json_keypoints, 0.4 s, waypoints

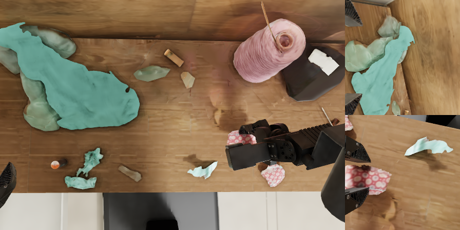R 282 -228 62, -3 11 -99, 98 20 -1, 44. L 270 341 208, 79 -20 -58, -26 -96 -4, 108. Camera 306 -3 708, 7 -4 -100, -1 -100 4
{"right": {"points": [285.6, -241.0, 180.8, 250.5, -234.0, 61.8, 313.5, -221.3, 61.4]}, "left": {"points": [175.1, 364.5, 277.8, 253.3, 279.4, 206.1, 287.0, 402.8, 210.7]}}

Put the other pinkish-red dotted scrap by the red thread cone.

{"right": {"points": [285.9, -295.9, 137.9, 272.6, -284.3, 18.7, 294.7, -282.1, 18.5]}}
